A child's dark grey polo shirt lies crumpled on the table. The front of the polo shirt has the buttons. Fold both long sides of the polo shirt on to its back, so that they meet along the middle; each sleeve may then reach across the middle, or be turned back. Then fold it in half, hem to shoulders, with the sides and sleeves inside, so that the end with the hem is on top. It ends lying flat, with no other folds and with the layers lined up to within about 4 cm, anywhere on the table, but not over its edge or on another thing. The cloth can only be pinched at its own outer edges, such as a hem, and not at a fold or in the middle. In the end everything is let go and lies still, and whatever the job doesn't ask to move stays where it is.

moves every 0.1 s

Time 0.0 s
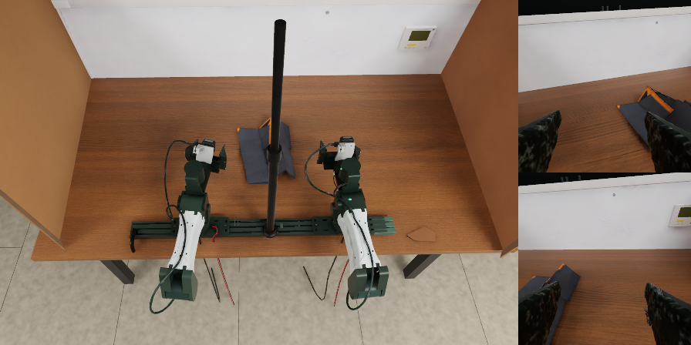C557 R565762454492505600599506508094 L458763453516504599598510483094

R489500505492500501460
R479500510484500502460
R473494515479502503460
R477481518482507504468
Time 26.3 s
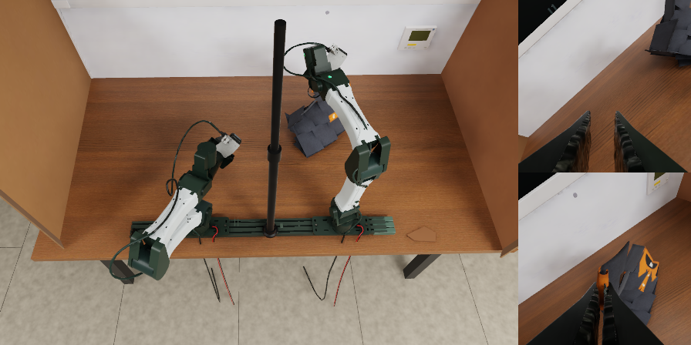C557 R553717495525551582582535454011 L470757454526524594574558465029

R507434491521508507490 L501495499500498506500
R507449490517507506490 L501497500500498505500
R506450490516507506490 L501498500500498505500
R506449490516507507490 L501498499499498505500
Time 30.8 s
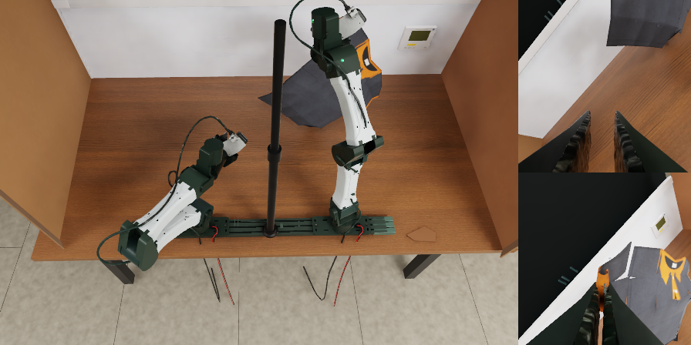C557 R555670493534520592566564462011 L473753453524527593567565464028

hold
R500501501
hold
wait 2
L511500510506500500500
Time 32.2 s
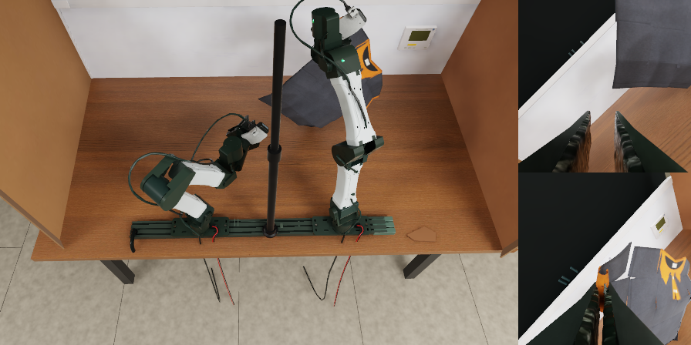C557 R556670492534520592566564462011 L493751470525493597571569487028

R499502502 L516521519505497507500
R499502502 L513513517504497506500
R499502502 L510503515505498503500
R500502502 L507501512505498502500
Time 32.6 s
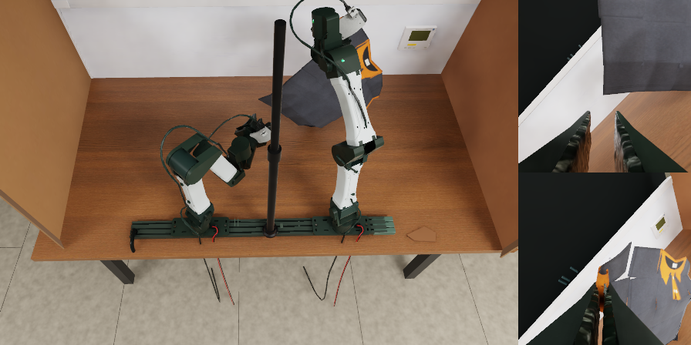C557 R556670492534520592566564462011 L498754476524488596568573492028

R499502502 L505502510503498502500
R499502502 L504502508502498501500
R499502502 L501500508
R499502502 L499500508
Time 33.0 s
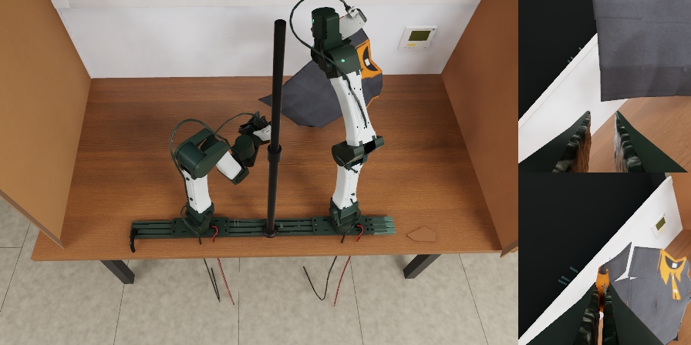C557 R556670492534520592566564462011 L501754479524486596568573494028

R498502502 L498500508
R499502502 L498500508
R499502502 L497502507
R499502501 L495503505
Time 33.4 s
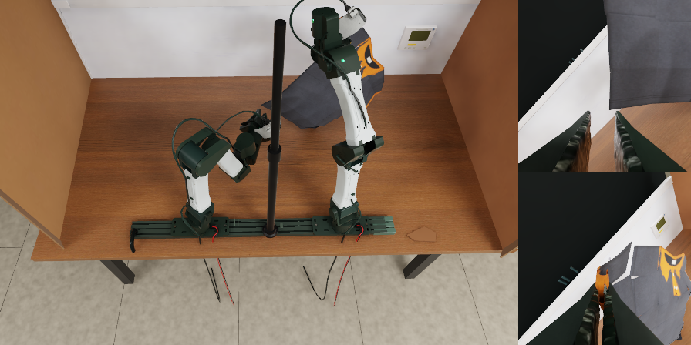C557 R555670493534520592566564462011 L502753481523485596569573495028

R499502501 L495505503
L495505503
L495504503
L495504503
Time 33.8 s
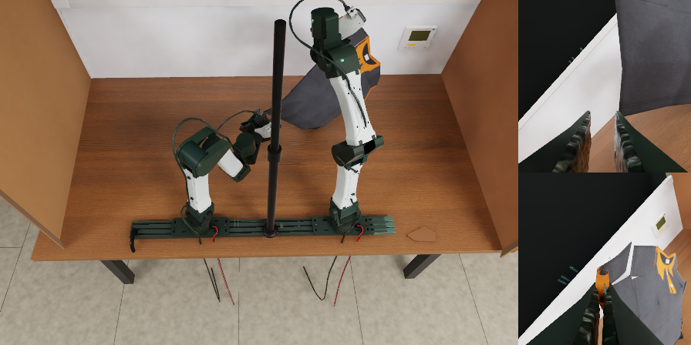C557 R555670493534520592567564462011 L501754481523485596568573495028

L496503502
L498503500
L500503500
L500502499
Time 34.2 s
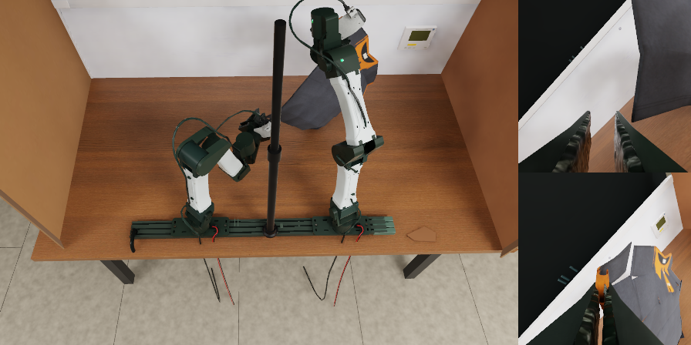C557 R555670493534520592567564462011 L501754482522486596568573495028

L500502499
hold
hold
hold
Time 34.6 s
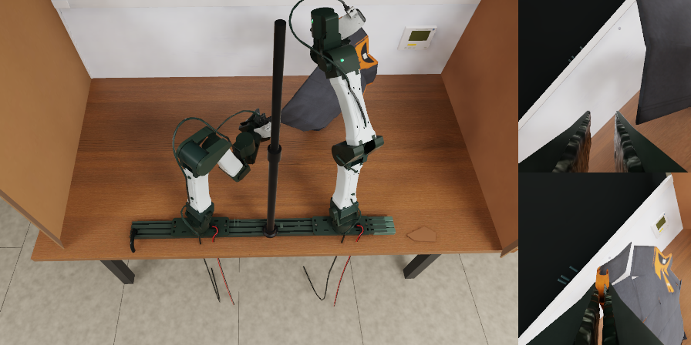C557 R555670493534520592567564462011 L501754482522486596568573495028

hold
hold
hold
hold
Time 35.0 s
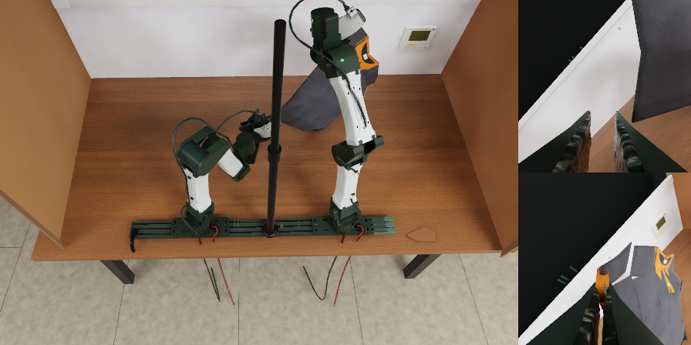C557 R555670493534520592567564462011 L501754482522486596568573495028

hold
hold
hold
hold
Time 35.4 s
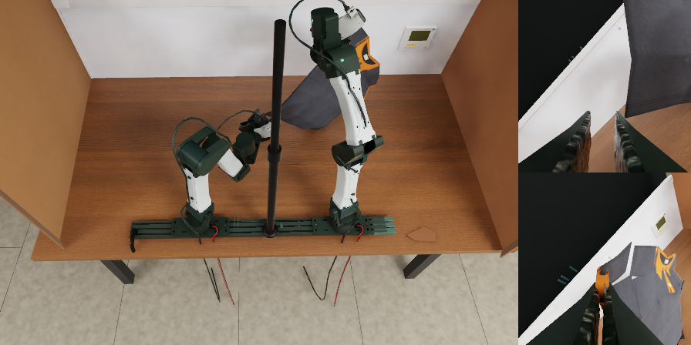C557 R555670493534520592567564462011 L501754482522486596568573495028

hold
hold
hold
hold
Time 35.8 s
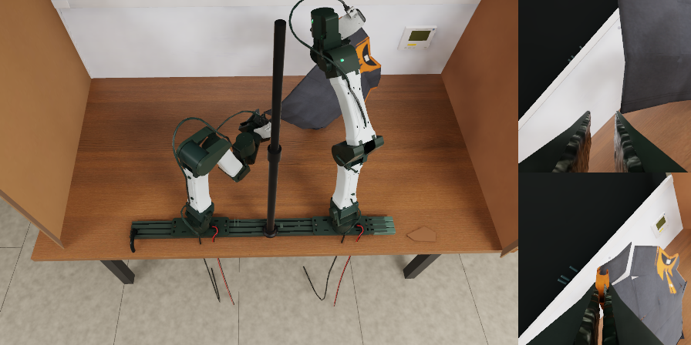C557 R555670493534520592567564462011 L500755481523486596568573495028

hold
hold
hold
hold
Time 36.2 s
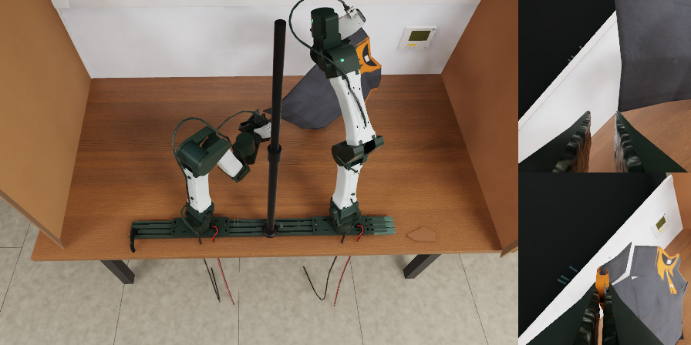C557 R555670493534520592567564462011 L500755481523486596568573495028

hold
hold
hold
hold
hold
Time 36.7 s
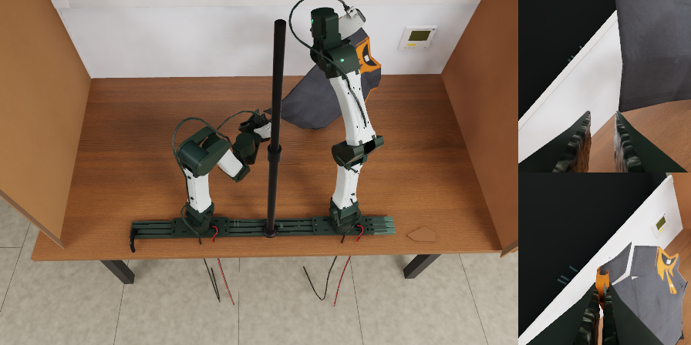C557 R555670493534520592567564462011 L500755481523486596568573495028

hold
hold
hold
hold
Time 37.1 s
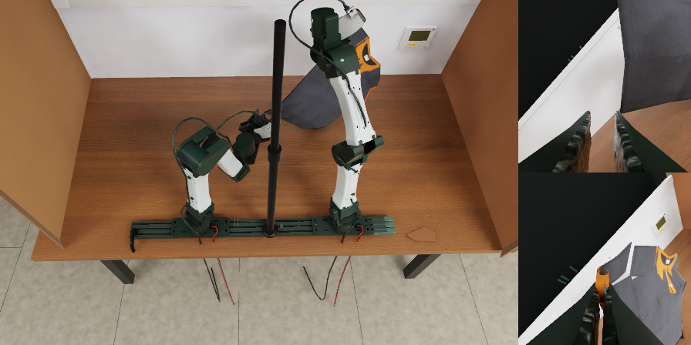C557 R555670493534520592567564462011 L500755481523486596568573495028

hold
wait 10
L509502497499493500500
L518504494498486499500
L524504495498480499500
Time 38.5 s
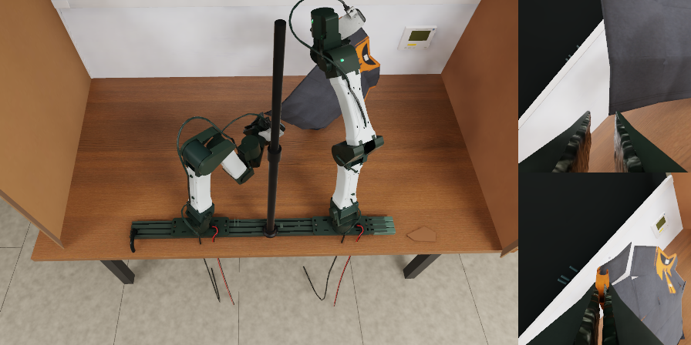C557 R555670493534520592567564462011 L506757479519488597567574496028

L518499500499477497500
L509497502499476497500
L501497507499481497500
L497496511499487498500
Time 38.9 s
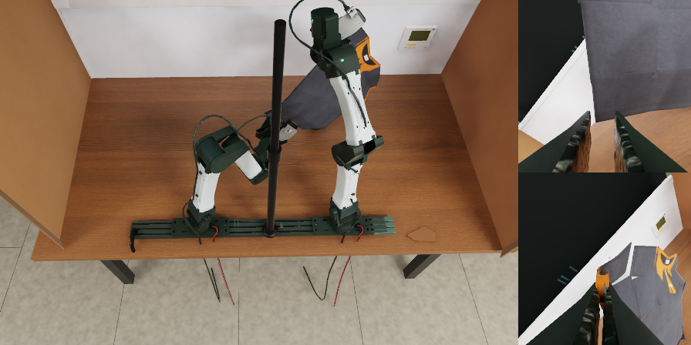C557 R555670493534520592567564462011 L511757479502489599568573507028

L497496512500492499500
L500496512500496499500
L501496514500497499500
L500495515
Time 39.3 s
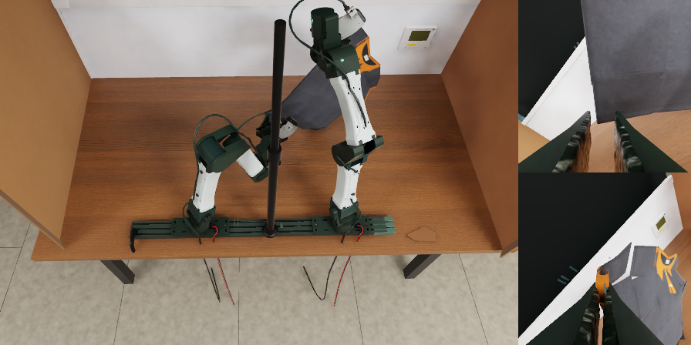C557 R555670493534520592567564462011 L510757481498489599567573509028

L502495515
L502496512
L503497509
L504497507
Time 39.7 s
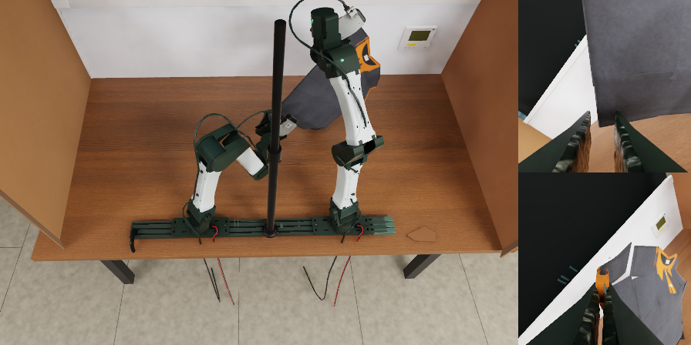C557 R555670493534520592567564462011 L509757483496489599567574510028

L505497506
L505497506
L504496506
L503497505500500498471
L502498503500500499471
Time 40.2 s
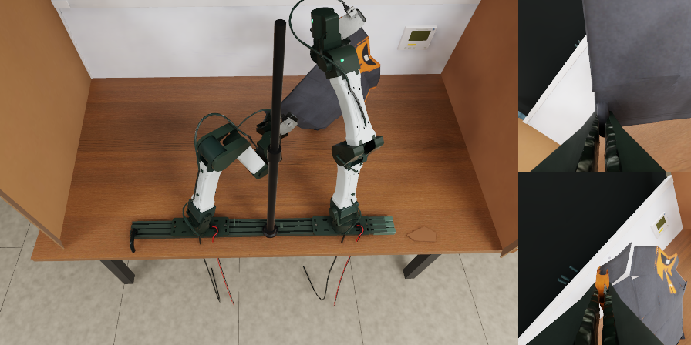C557 R555670493534520592567564462011 L510756484496489599568573511012

L502499502500501499488
L501500501500501500488
L500500500500500500488
L500500500
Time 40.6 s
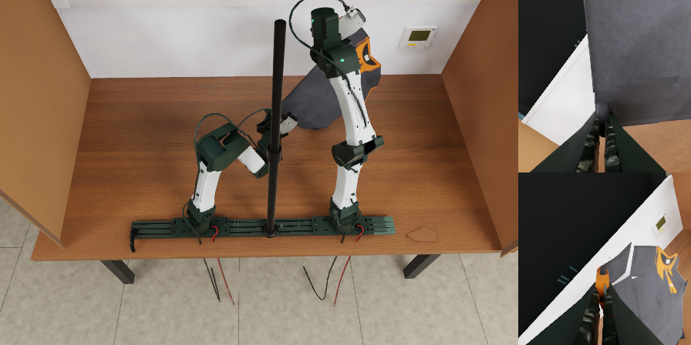C557 R555670493534520592567564462011 L510756484496489599568572510012

hold
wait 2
R503502506501499504490 L491493509500499505490
R506504512502499508490 L482485519499499511490
R507506515503499511490 L478479523500499513490
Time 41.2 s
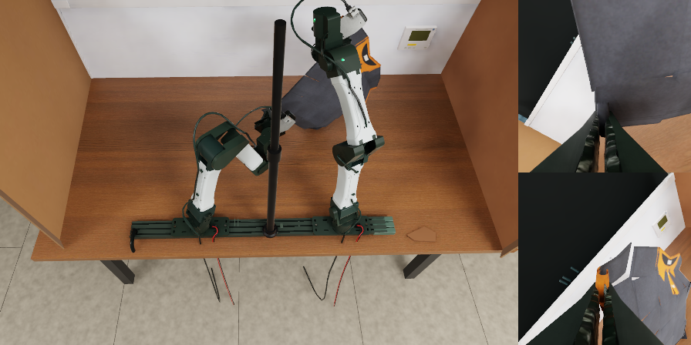C557 R556671495533520592565566463011 L506758489495493600561578509012

R507507517503499513490 L479464523502500512490
R507507517503499514490 L482458523503502512490
R507506516503499514490 L483460521503502512490
R506508518503499514490 L484458521503502512490
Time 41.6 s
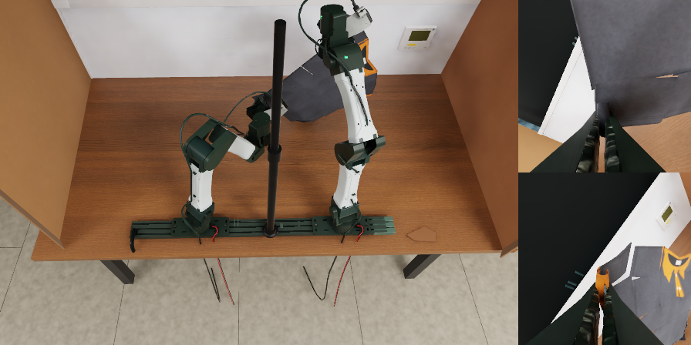C557 R559671499530520593557575465011 L499750498494495600550586508012

R505510520502499514490 L484458521502502513490
R505511519502499514490 L485457519503502512490
R504511521502499514490 L485453518503502512490
R504514523501499513490 L486452519503502512490
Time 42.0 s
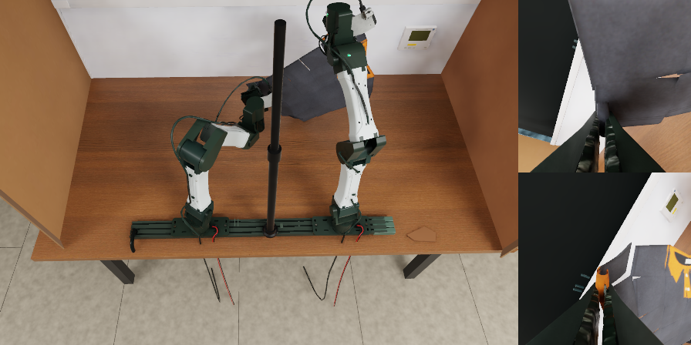C557 R562672502527520594547582469011 L494743506495497600538593504012

R504514522500499512490 L487452517503502511490
R504518525499499513490 L488449517504502511490
R504519528500499513490 L489448518503502512490
R503517527500499513490 L490449516503502512490
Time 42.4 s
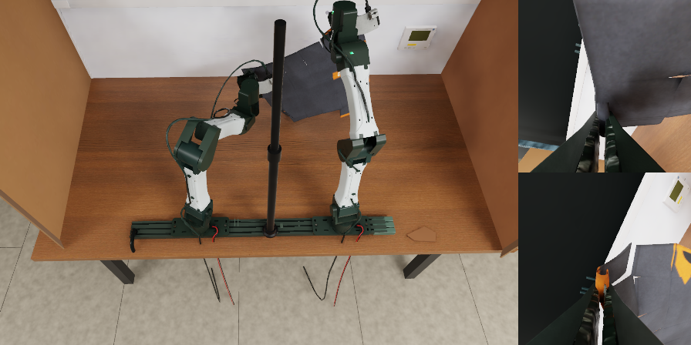C557 R565673506525520595538588471011 L490733514496500600526597501012

R504518526500499513490 L491447516504501512490
R504518527500499513490 L493447517503501512490
R504517526500499513490 L494451517503501511490
R504519525499499512490 L495458517502501511490
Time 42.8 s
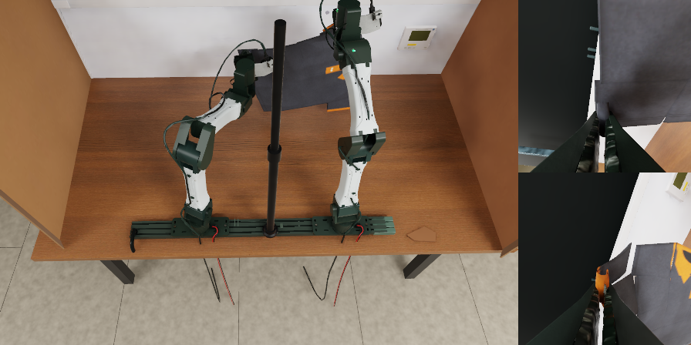C557 R567674511522520595528592474011 L487717521496498600516599502012

R503519524498499511490 L497471516500501511490
R503517522498499510490 L499478515499501510490
R503515520499500509490 L499480512500501509490
R502510517500500507490 L499482508501500507490
